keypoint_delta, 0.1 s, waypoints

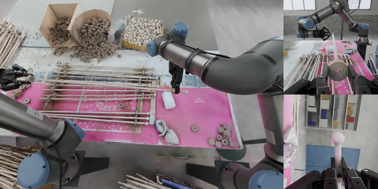R 152 579 295, -7 0 -100, 12 -99 -1, 10. L -545 500 330, 99 12 -5, -5 -1 -100, 34. Camera 748, -3 90 43, 100 4 0

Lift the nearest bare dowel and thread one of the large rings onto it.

R500500499501491501499511501 L542506498503497534500496466
